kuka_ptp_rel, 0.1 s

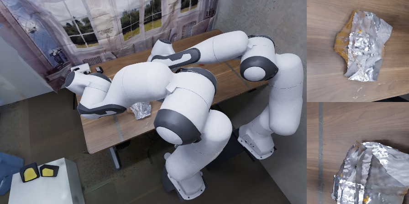R joints 34 33 6 -95 31 140 62, 535 245 212, -5 45 -89, 0 -89 -45, 36. L joints 8 3 27 -125 -24 109 92, 430 469 275, -1 -46 -89, 0 -89 46, 77. Camera -74 467 1017, 48 -22 -85, -41 -91 0

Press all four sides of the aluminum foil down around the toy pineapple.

R: PTP_REL {A1 0.13, A2 3.03, A3 0.03, A4 3.80, A5 -0.68, A6 -1.03, A7 0.27}
R: GRIP(20.1)
L: GRIP(78.0)
